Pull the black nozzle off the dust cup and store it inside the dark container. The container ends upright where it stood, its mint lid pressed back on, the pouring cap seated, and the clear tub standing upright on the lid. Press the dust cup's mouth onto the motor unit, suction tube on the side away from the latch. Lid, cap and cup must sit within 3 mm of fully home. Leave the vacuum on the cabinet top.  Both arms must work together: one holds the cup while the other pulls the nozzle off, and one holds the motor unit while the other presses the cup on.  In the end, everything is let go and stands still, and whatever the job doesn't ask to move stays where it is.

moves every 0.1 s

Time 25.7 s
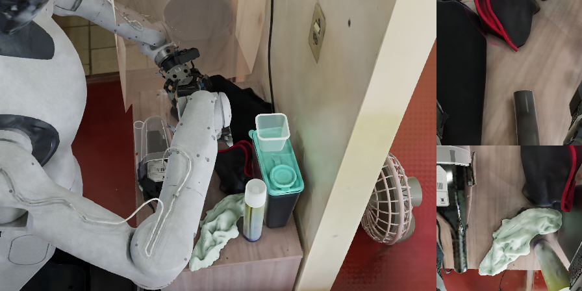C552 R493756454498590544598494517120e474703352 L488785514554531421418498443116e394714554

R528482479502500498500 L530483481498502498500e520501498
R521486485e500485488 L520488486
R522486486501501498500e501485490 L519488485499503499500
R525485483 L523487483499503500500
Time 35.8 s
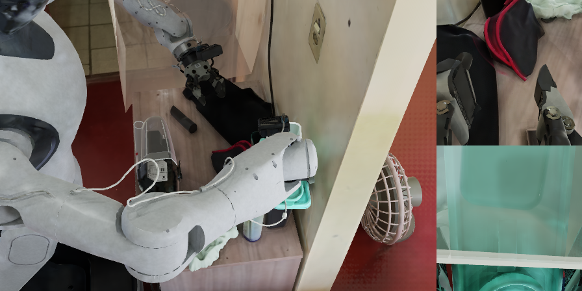C552 R540753427511586549599485504110e475678347 L499775507548537420416494447052e412696559

R500498488500503500490 L476508518502498500500
R501498485500503500490 L470511525502497501500
R501499490 L479508515
R500499490499502500490 L480508515502499501500
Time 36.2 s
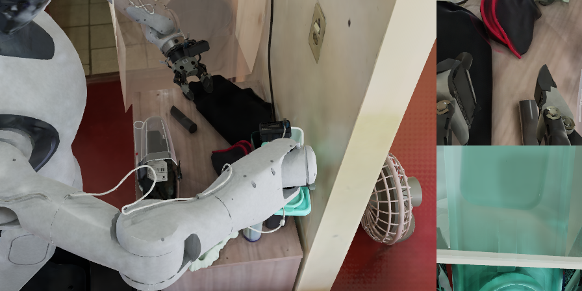C552 R540753423513586549599485501110e474678343 L490778515550539423417495444052e406694561

R500499488499503500490 L476508518502499500500
R501498485500504500490 L470511525502498501500
R501499490 L480508516
R500499490500502500490 L481511515502498501500
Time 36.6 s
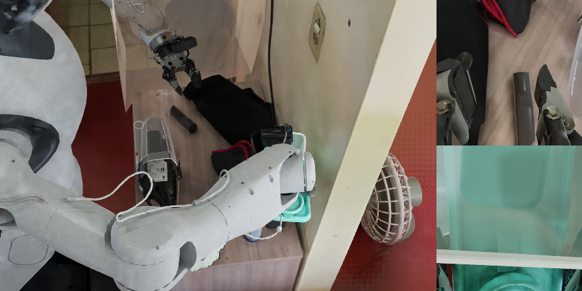C552 R540752419515586548599485497110e472677340 L482780522552540425419496442052e401692563

R500498489500502500490 L477514517502498500500
R501498485500503500490 L469518521503498502500
R501499490 L480513514502499502500
R500499491500502500490 L485515509501499501500
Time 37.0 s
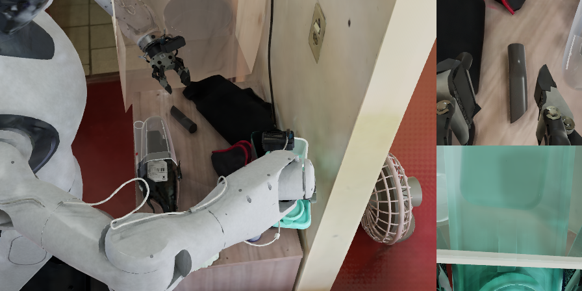C552 R540752415516586548599485494110e471677337 L474785529554542427420498440052e399692563

R500499491500502500490 L486518506501498500500
R500499489499503500490 L483520505
R500499491 L487516504501499501500
R500499494 L490513503
